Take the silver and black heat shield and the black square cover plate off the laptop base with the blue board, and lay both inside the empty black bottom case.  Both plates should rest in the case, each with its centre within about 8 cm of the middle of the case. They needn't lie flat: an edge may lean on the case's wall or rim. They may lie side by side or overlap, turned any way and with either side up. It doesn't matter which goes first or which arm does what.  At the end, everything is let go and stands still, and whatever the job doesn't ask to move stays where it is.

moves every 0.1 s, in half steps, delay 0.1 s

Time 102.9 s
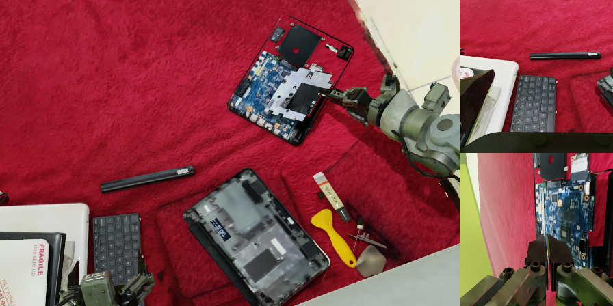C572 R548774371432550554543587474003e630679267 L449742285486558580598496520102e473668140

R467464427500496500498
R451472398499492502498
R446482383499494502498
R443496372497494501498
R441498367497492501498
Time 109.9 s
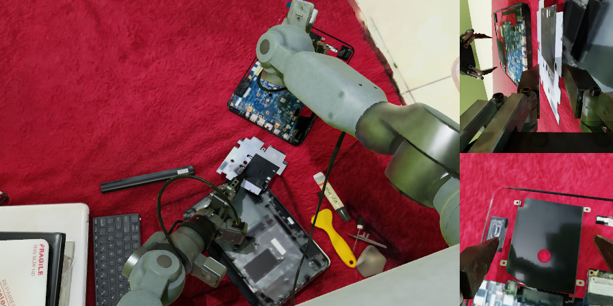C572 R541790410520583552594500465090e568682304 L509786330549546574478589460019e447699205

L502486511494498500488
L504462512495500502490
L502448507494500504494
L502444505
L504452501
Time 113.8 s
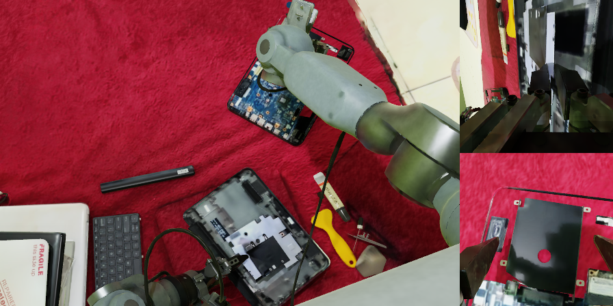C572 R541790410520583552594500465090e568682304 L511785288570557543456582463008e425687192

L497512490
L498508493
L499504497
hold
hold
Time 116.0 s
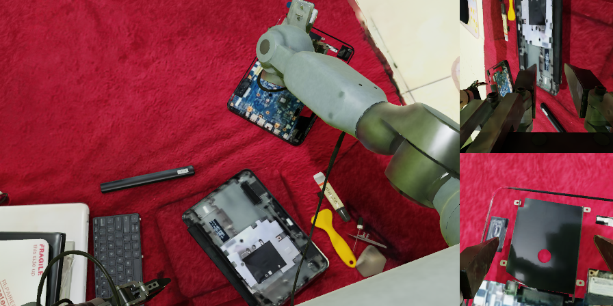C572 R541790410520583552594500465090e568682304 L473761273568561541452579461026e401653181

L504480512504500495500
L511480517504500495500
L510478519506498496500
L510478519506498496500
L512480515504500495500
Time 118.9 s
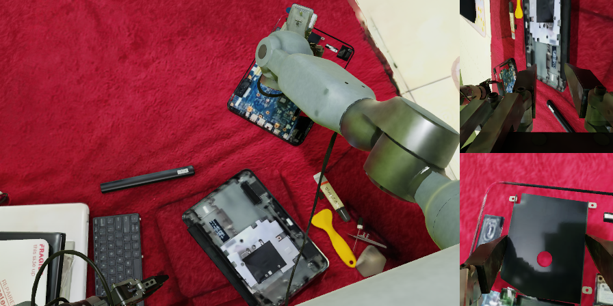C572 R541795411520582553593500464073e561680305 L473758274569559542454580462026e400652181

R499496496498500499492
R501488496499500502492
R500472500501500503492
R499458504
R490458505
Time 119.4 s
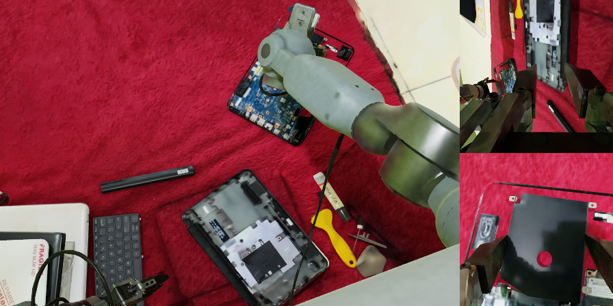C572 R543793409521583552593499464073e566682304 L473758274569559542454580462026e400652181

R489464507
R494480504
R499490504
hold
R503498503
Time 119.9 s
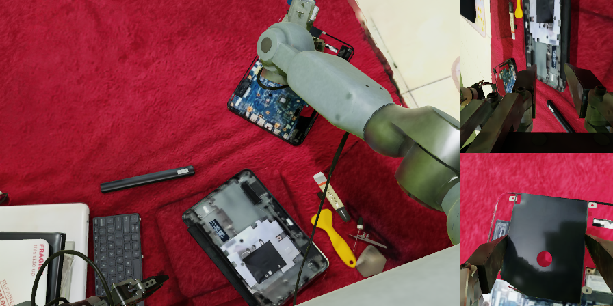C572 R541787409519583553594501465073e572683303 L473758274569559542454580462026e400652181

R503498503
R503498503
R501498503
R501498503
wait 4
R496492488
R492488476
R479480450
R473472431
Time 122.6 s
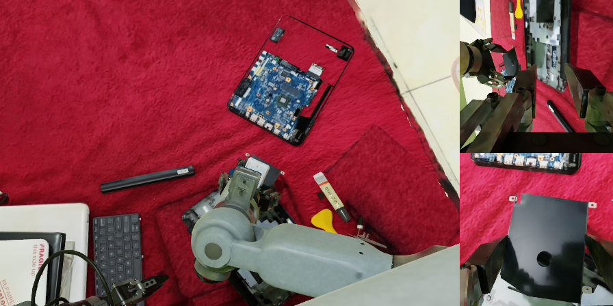C572 R513779323520582554593501464073e584702260 L473758274569559542454580462026e400652181

R467536391
R485552435
R492560469
R503548492
R502534494e485500488
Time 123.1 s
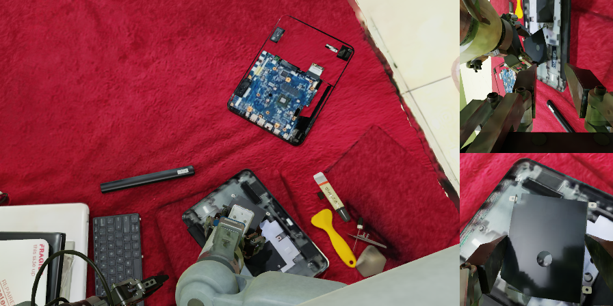C572 R507787306519583553593501464073e578704249 L473758274569559542454580462026e400652181

R499516497e491500490
R502506494
hold
hold
hold
R499500497498500499514
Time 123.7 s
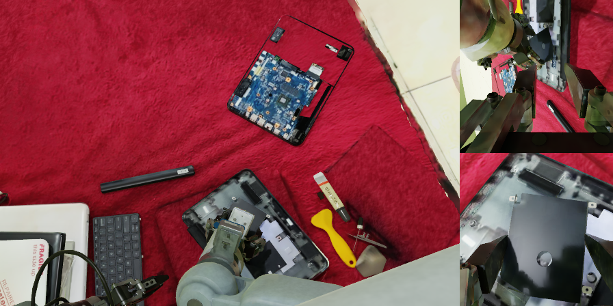C572 R508792306520583553593501464073e577704248 L473758274569559542454580462026e400652181

R498500499498500499514
R498500499500500500511
hold
hold
hold
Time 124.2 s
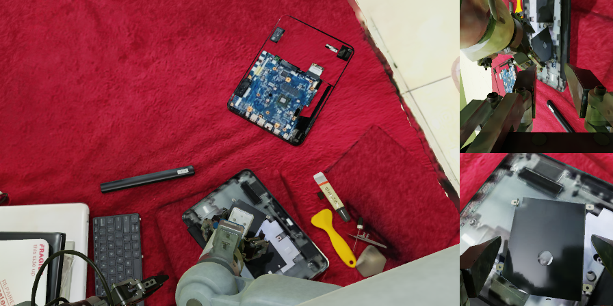C572 R508792305520583552593500464086e577704247 L473758274569559542454580462026e400652181

hold
R500484500
R500470500
R496446501
R499432497
R494440500
R496456501e496500452
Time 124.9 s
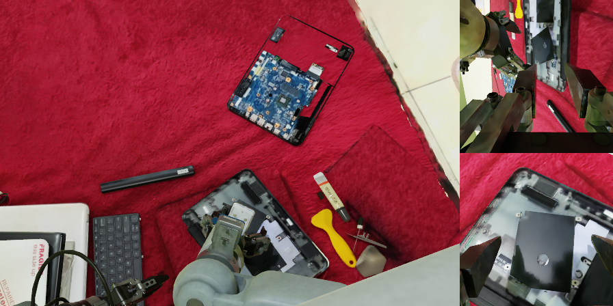C572 R508781306520582553593500465086e579703247 L473758274569559542454580462026e400652181

R501480496
R502496494
hold
hold
hold
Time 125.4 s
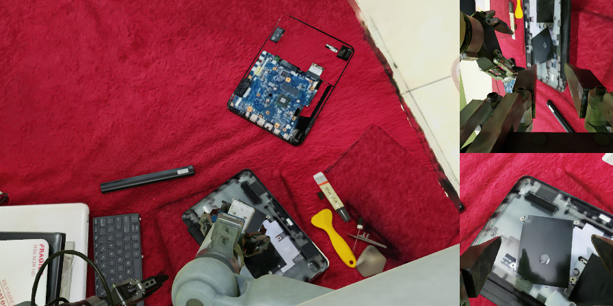C572 R507777305520583553593500464086e578703242 L473758274569559542454580462026e400652181

hold
hold
hold
hold
hold
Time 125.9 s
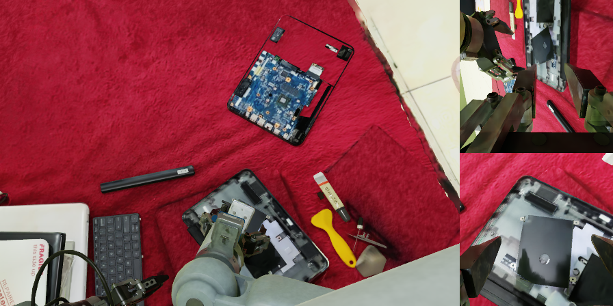C572 R507777305520583553593500464086e578703242 L473758274569559542454580462026e400652181

hold
hold
hold
hold
hold
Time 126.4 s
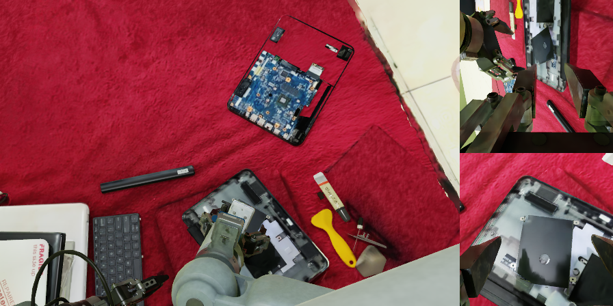C572 R507777305520583553593500464086e578703242 L473758274569559542454580462026e400652181

done
